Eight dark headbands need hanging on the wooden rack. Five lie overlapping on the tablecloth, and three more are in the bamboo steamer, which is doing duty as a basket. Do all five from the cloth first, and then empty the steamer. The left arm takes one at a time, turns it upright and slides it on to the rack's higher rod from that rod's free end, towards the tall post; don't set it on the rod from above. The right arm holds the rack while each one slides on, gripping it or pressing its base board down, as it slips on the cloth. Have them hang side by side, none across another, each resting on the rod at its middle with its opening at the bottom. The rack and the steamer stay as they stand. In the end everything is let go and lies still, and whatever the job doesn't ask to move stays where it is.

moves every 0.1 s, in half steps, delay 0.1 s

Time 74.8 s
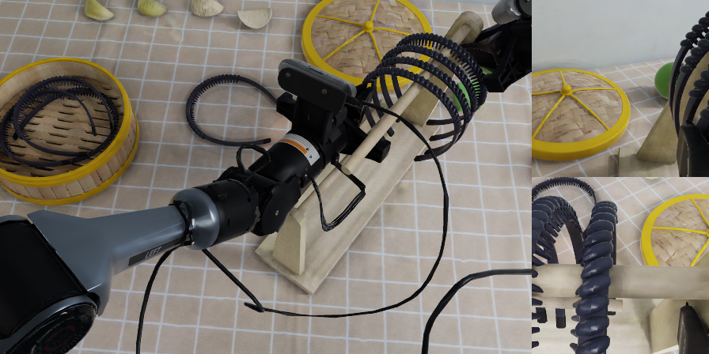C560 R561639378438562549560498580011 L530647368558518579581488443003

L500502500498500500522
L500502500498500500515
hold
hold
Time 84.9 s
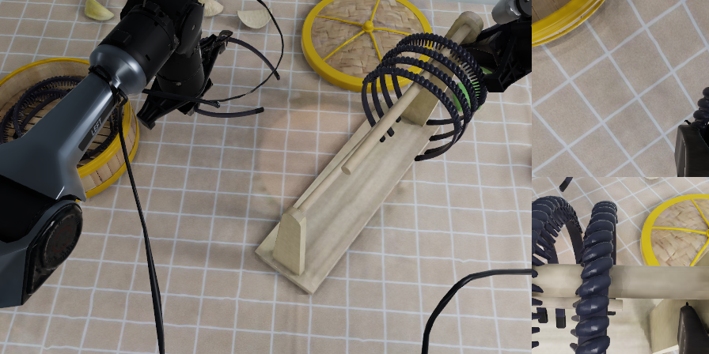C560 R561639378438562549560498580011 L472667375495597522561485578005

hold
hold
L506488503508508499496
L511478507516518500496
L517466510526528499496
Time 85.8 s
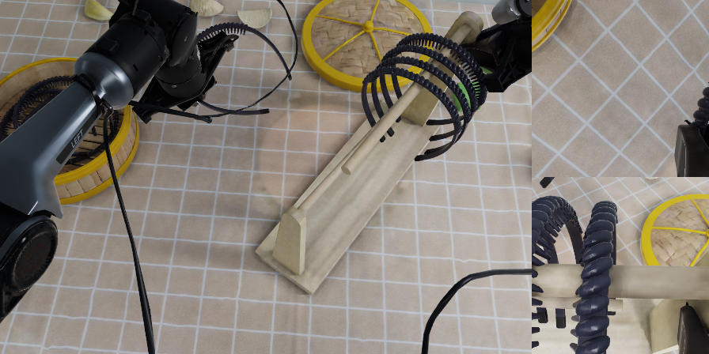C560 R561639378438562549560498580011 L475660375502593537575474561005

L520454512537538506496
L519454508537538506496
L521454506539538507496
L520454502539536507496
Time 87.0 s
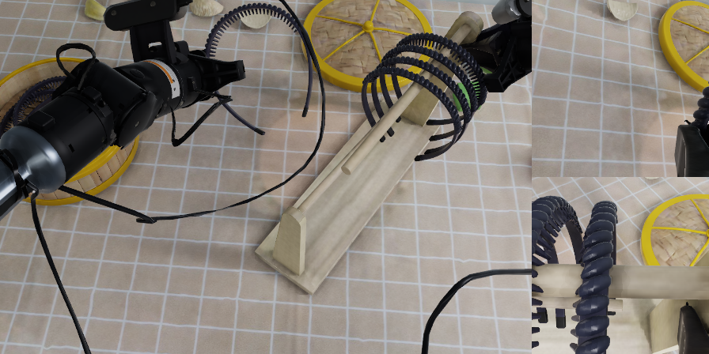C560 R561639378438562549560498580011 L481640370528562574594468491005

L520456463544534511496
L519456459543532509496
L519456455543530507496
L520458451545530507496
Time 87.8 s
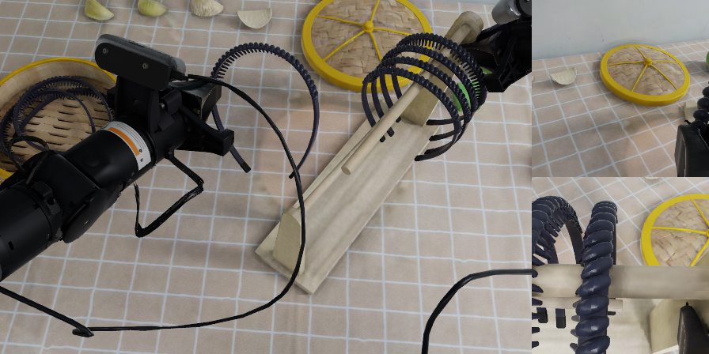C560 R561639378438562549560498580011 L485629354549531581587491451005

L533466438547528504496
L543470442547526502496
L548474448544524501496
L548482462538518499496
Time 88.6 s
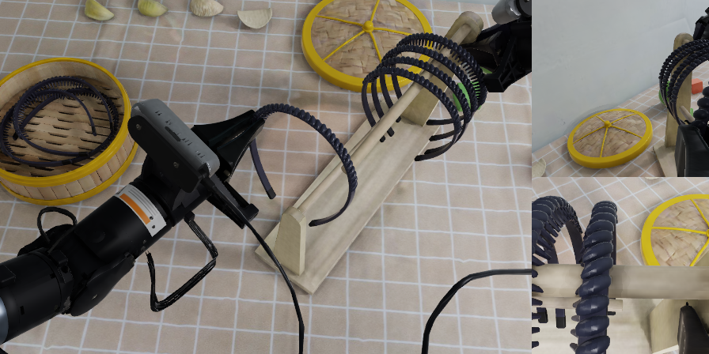C560 R561639378438562549560498580011 L497624341567502574572522434005

L537542526513500506497
L542538527508500503497
L546528529506500501497
L552520526
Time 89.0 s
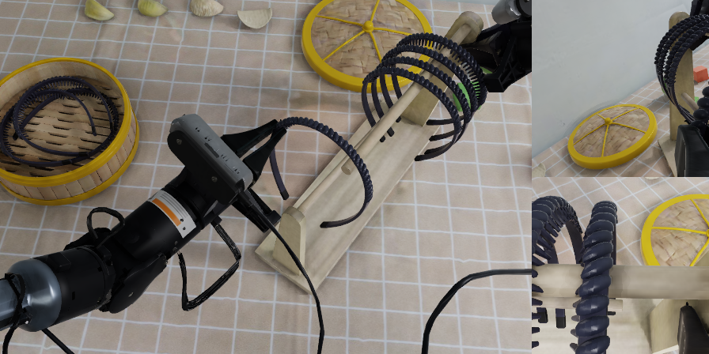C560 R561639378438562549560498580011 L503633344567502574570530435005

L554518526501502496497
L556516527
L556512531
L557508541501498494497
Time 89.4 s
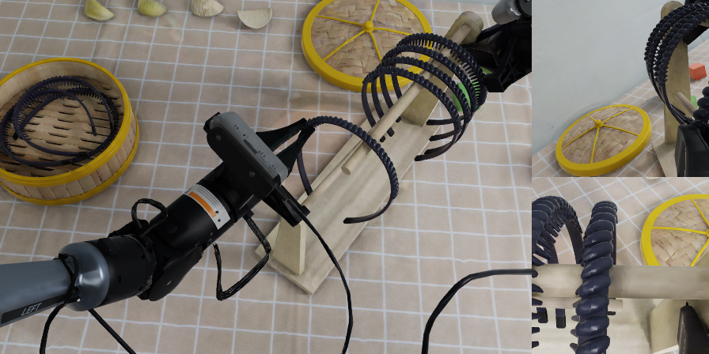C560 R561639378438562549560498580011 L511637348568503573569531435005

L552504546501498492497
L539504538501498494497
L532504532499498494497
L530504529499498494497
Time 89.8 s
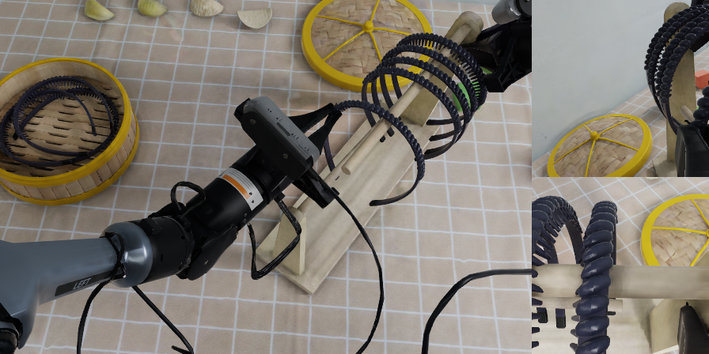C560 R561639378438562549560498580011 L518639354567501574570530435005

L527502527
L523502523
L521502520
L514502514500500496497
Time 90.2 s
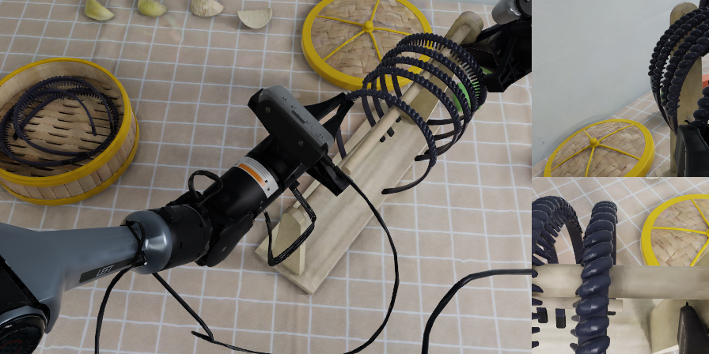C560 R561639378438562549560498580011 L522639359567500574571529436005

L514504512
L514504514
L514504516497500494497
L514506516
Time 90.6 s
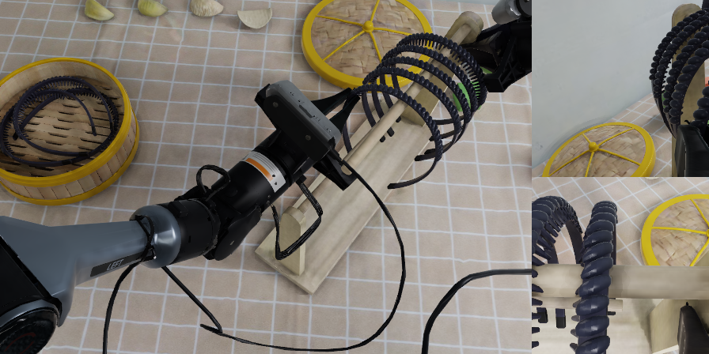C560 R561639378438562549560498580011 L524639361567500574571529436005

L509506511
L505504507
L503504506
L503504506
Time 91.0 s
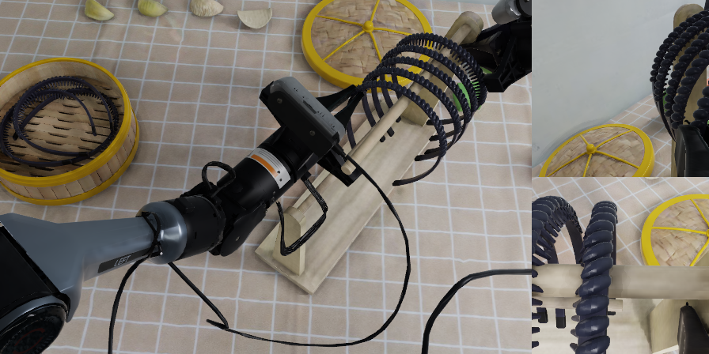C560 R561639378438562549560498580011 L525639362567499574572528436005

L504504503
L504504503
L502504504
hold
hold
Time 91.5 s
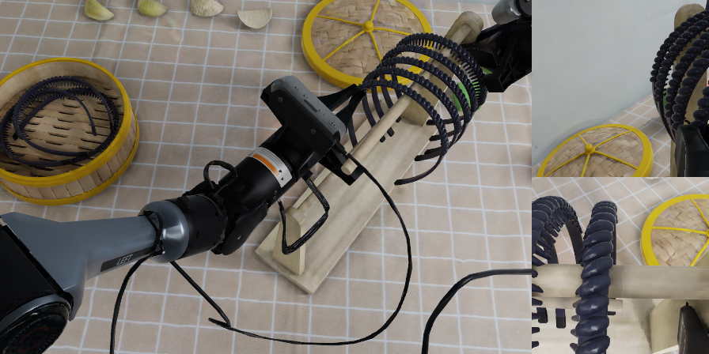C560 R561639378438562549560498580011 L526640362567499574572526436005

hold
hold
hold
L500500500500500502521
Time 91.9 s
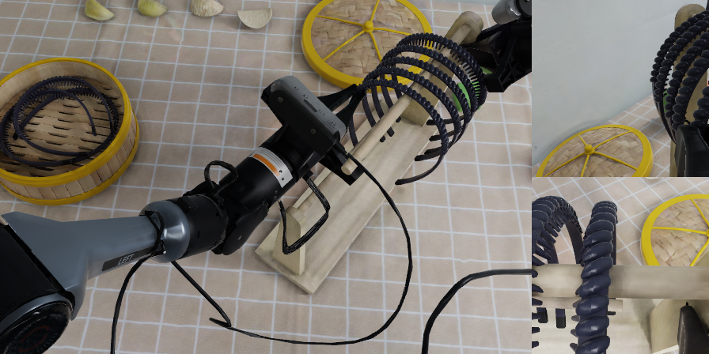C560 R561639378438562549560498580011 L526640362567499574572526436005

L500500500500500502521
L500500500500500500514
hold
L500496498
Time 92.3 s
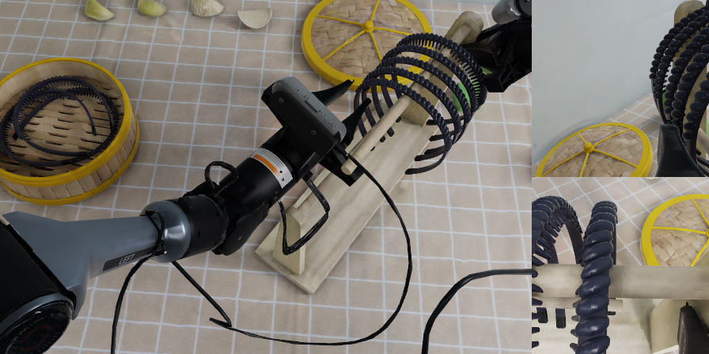C560 R561639378438562549560498580011 L526641362567500574572526436024

L500496498
L500496500
L490498485492502497500
L478498472483502496500
L457504461471500492500
L440506457462498489500
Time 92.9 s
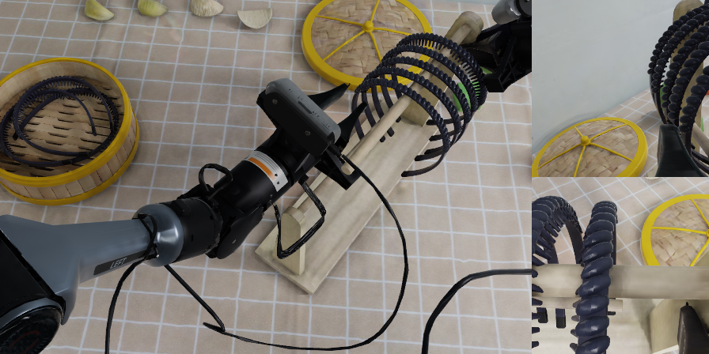C560 R561639378438562549560498580011 L524640360567503574572522434024

L425514467458494489500
L415518480456488489500
L434516488469490494500
L435518494469486494500
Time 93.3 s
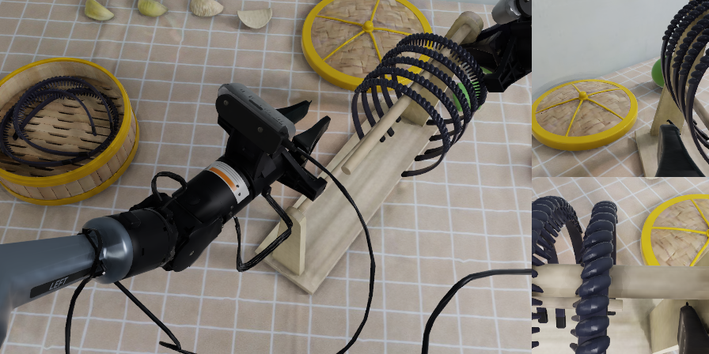C560 R561639378438562549560498580011 L512642355564515575576503435024

L427520499467482494500
L441516499473486495500
L434518504469482496500
L426520507467478496500
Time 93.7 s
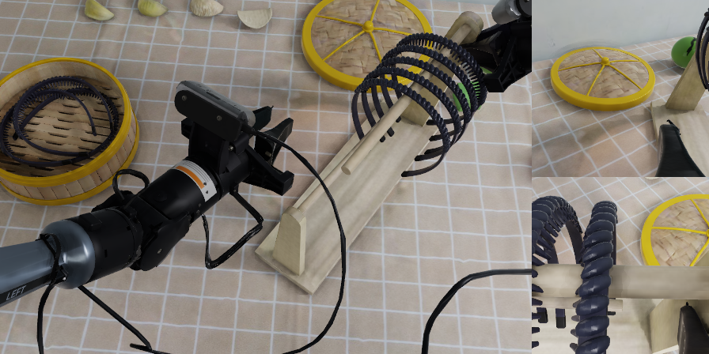C560 R561639378438562549560498580011 L503644355559524578581492442024

L444518505473484497500
L440520505471480497500
L431522509467476496500
L419522510463472496500
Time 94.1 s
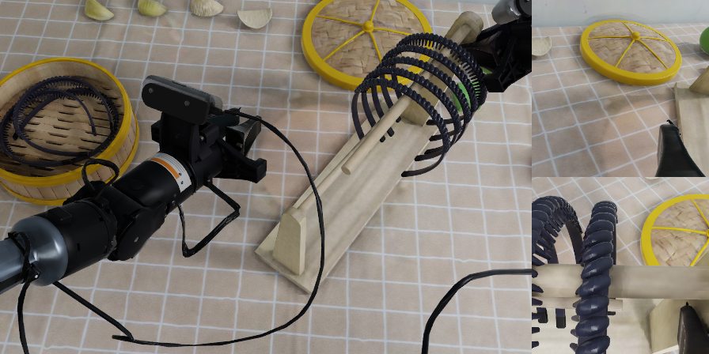C560 R561639378438562549560498580011 L492647357550536579587481454024

L411520515461468493500
L413516517461466493500
L415512516463466492500
L415512516463468496500
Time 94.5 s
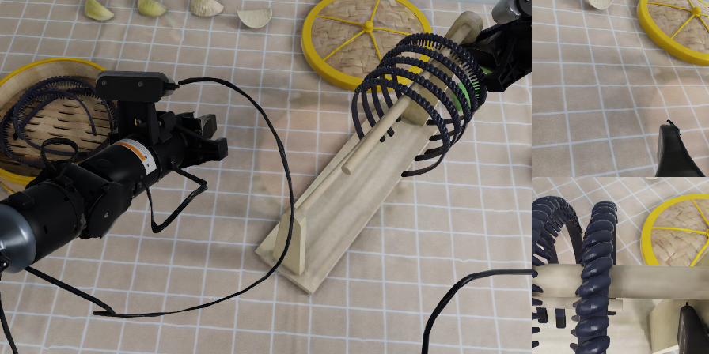C560 R561639378438562549560498580011 L477651359536552577593471476024

L415512514463468496500
L415512514463466494500
L417514512463466494500
L415518512461466495500
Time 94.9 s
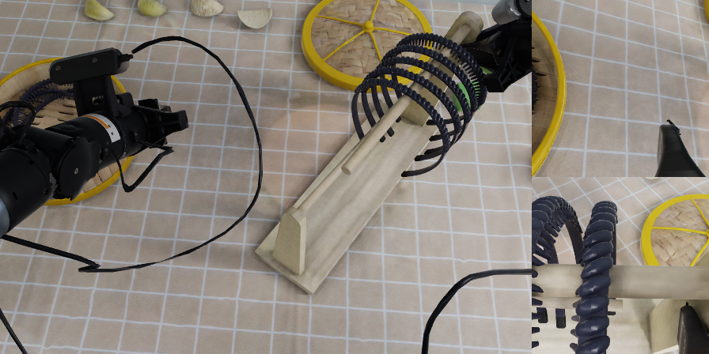C560 R561639378438562549560498580011 L463652362523566571595468499024

L415522512461468497500
L415522510459468497500
L414522508461466497500
L444516503471476495500
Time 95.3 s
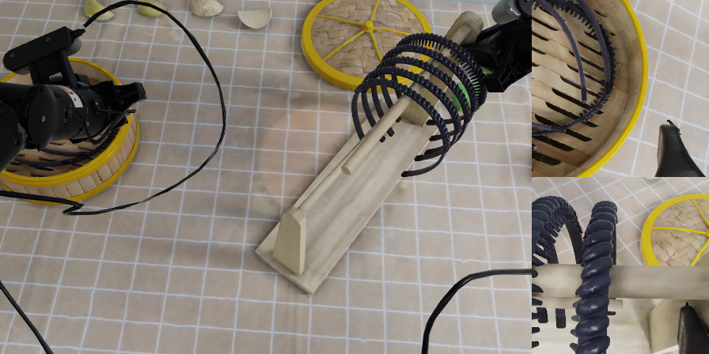C560 R561639378438562549560498580011 L448655365511580559592469524024

L444516503471478497500
L434516504469476498500
L448512502476480499500
L440514501474478499500
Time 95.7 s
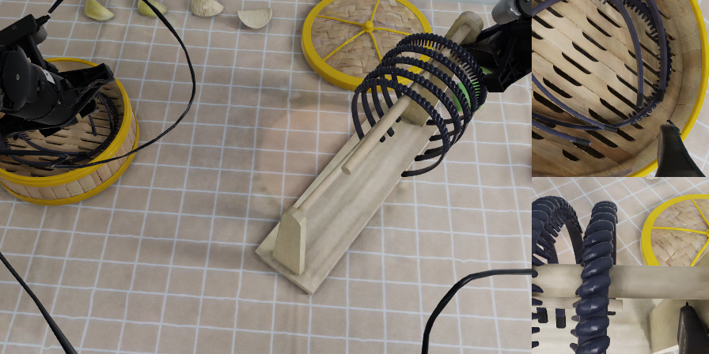C560 R561639378438562549560498580011 L438657366505588547587473541024

L432516502470474500500
L444514501476480501500
L441514497476480501500
L445512499476482501500
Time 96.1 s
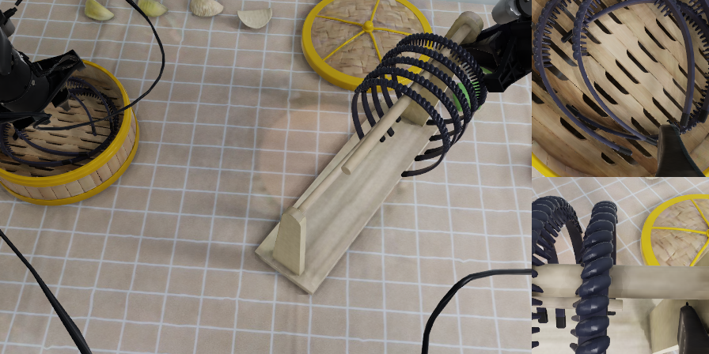C560 R561639378438562549560498580011 L428658367501593536581479555024

L445512499476482501500
L461508497482488502500
L469508494484490502500
L471508495486490502500
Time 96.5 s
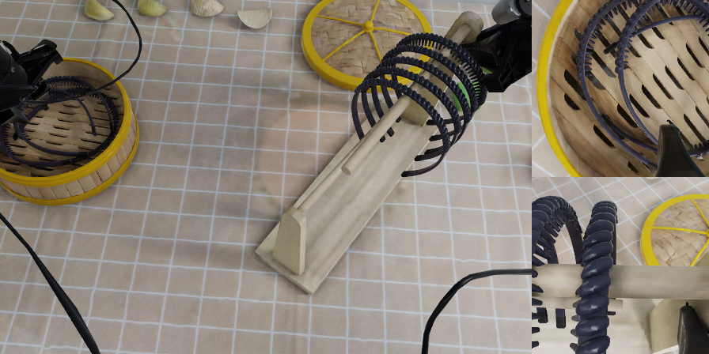C560 R561639378438562549560498580011 L421660368498597526576485563024

L471506495486490502500
L473506495488492501500
L477506495490494501500
L479506496490494501500
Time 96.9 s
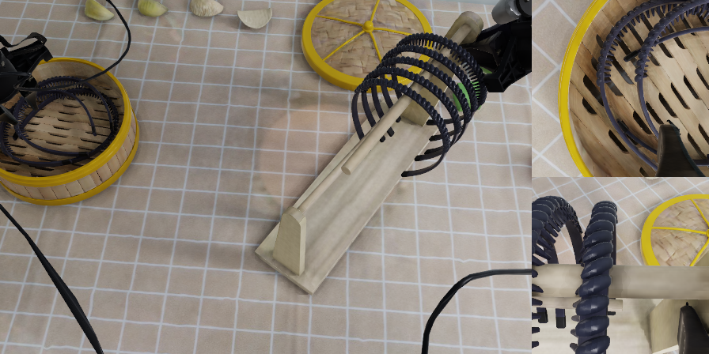C560 R561639378438562549560498580011 L417660368496598520573489567024

L479504496490494501500
L479504494490492501500
L483504494492494501500
L489504493494496501500
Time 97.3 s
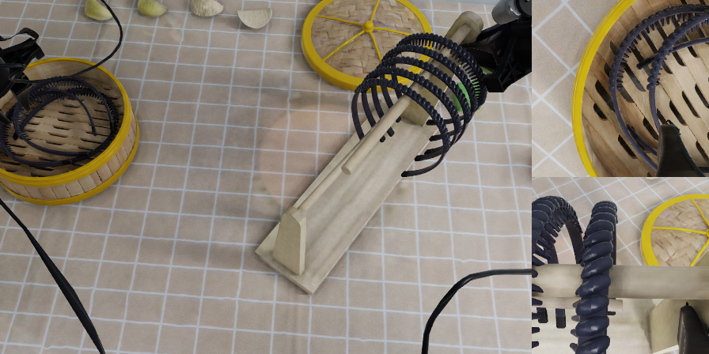C560 R561639378438562549560498580011 L415661368496599516571491570024

L493502495
L496502497
L496502497
L495502495
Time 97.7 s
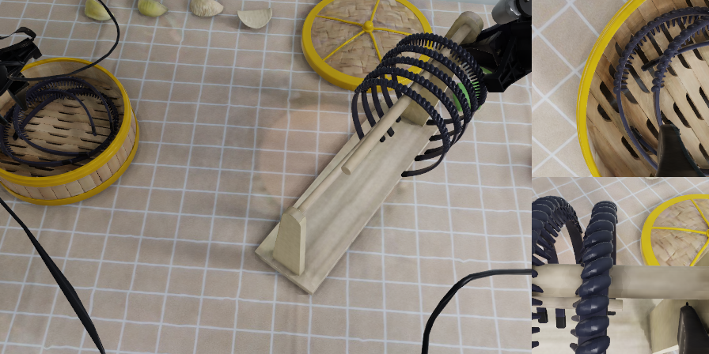C560 R561639378438562549560498580011 L414661368496599516571492570024

L498502496
hold
hold
hold
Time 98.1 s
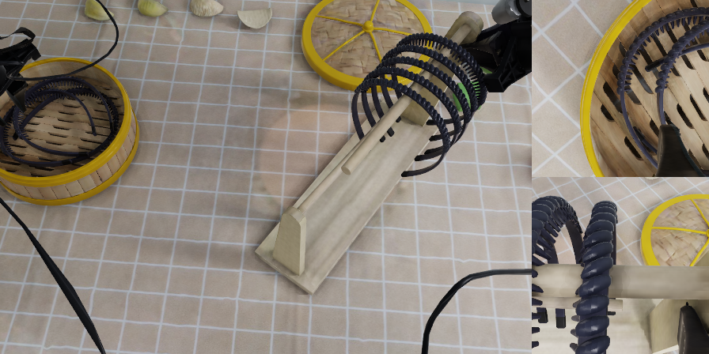C560 R561639378438562549560498580011 L414661368495599515570493571024

hold
hold
hold
L500526498494494499500
L500552498488486497500
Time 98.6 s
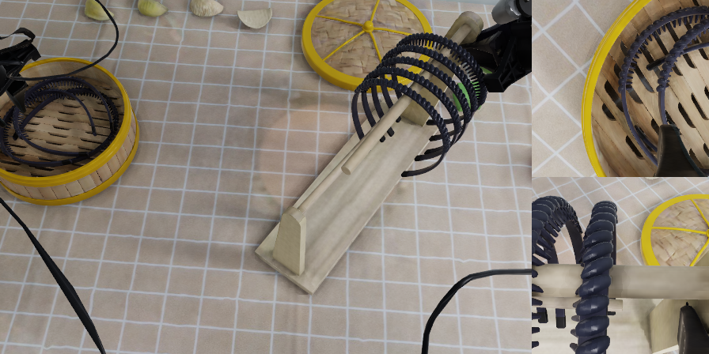C560 R561639378438562549560498580011 L413662368495599514570493571024

L500568498483484496500
L502572500483486496500
L502558502490492497500
L502544502494496499500
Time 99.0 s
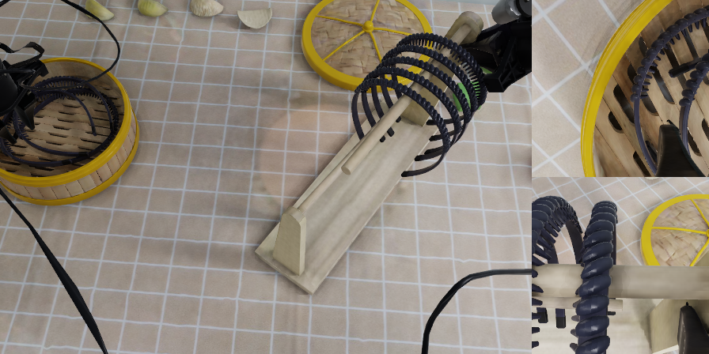C560 R561639378438562549560498580011 L413672367496600504564499577024

L502530504
L502524504
L502520502
L504518500
